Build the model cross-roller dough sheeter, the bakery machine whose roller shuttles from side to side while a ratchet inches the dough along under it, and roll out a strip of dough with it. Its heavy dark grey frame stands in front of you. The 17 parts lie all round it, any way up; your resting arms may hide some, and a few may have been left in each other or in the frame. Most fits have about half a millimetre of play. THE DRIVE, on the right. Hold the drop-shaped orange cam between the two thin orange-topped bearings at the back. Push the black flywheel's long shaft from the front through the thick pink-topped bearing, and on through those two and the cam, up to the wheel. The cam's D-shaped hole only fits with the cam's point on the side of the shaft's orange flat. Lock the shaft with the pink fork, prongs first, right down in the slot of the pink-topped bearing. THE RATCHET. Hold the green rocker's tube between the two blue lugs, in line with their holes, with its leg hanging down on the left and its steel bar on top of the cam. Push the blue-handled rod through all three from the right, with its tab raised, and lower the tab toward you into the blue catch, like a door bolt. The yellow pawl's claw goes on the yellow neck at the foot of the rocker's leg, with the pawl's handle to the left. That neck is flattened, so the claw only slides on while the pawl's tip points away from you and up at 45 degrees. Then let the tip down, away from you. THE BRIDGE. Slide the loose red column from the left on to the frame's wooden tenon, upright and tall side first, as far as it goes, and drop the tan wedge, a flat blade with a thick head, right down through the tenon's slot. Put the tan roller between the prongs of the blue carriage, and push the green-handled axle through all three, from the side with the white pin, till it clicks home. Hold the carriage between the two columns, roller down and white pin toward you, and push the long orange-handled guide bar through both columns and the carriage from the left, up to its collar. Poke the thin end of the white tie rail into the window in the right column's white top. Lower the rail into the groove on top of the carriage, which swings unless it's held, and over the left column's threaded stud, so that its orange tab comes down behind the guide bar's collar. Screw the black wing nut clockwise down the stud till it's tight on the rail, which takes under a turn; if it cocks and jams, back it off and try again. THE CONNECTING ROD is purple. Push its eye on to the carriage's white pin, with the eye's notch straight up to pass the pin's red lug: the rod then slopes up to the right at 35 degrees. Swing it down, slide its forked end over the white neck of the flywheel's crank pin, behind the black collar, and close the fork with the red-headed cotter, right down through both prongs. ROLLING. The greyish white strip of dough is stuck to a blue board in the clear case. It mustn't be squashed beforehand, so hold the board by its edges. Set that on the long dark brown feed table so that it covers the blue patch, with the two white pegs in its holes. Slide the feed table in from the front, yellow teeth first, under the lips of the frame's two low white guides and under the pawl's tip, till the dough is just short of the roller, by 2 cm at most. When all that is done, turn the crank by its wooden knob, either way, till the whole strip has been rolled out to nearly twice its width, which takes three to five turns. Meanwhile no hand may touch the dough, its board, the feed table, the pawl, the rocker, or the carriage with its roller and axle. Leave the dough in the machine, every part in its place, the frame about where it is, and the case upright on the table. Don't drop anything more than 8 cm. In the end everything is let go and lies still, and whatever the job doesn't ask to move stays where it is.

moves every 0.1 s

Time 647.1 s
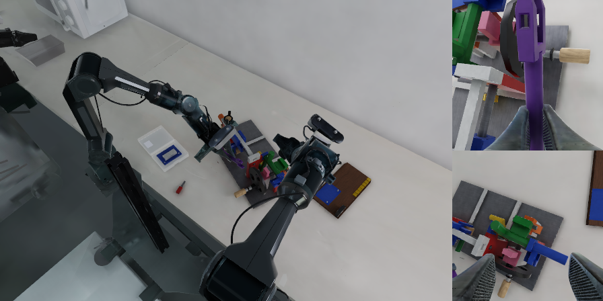C554 R550661357509582556577530444059 L509698382558578475430532436011

R462494521503494517500
R462493521503494517500
R463493519502495516500
R466493517502495514500
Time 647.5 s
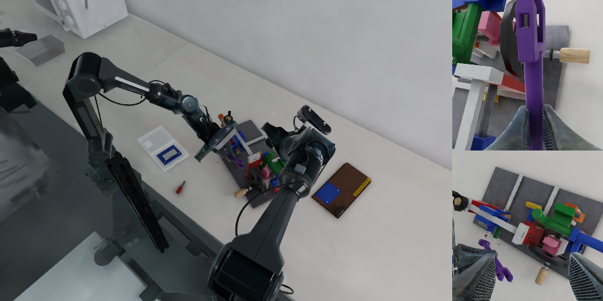C554 R540659364492581558574543449059 L509698382558578475430532436011

R470494514502496513500
R480496509501497509500
R482496507501498507500
R483495507501498507500
